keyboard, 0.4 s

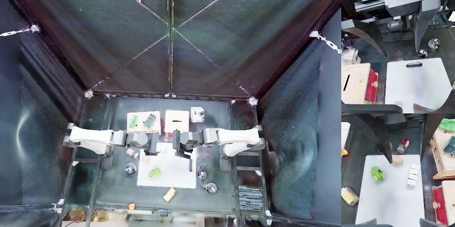R 59 1119 256, -64 77 -3, 3 6 100, 74. L -66 1120 274, 82 58 2, -8 15 -99, 60. Camera 1345, 0 92 39, 100 0 0

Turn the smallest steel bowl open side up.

R> d35 f33 s29 k1 q2 l9 L> d3 f14 s16 i7 e5 l5 x3
